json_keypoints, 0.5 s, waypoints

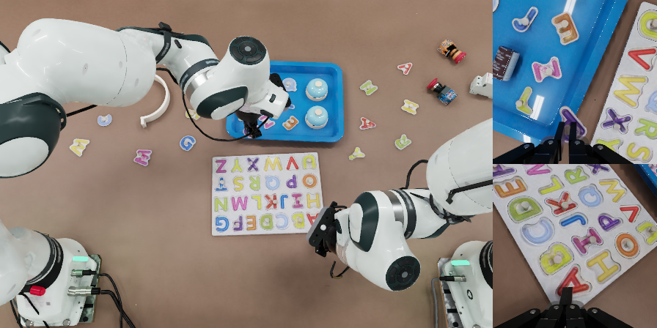R 106 -136 21, 44 28 -86, 83 -49 26, 0. L 357 49 84, 2 1 -100, -94 -35 -2, 9. Camera -110 23 1043, 35 3 -93, 1 -100 -3
{"right": {"points": [53.4, -169.4, 124.0, 97.4, -131.2, 18.6, 114.2, -141.2, 23.9]}, "left": {"points": [355.2, 47.3, 203.9, 343.6, 43.5, 83.6, 370.8, 53.5, 84.2]}}

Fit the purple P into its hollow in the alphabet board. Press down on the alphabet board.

{"right": {"points": [51.4, -173.5, 112.1, 94.6, -137.2, 5.7, 111.3, -147.1, 11.0]}, "left": {"points": [286.2, -8.1, 209.7, 277.5, -14.1, 89.8, 293.5, -2.0, 89.7]}}
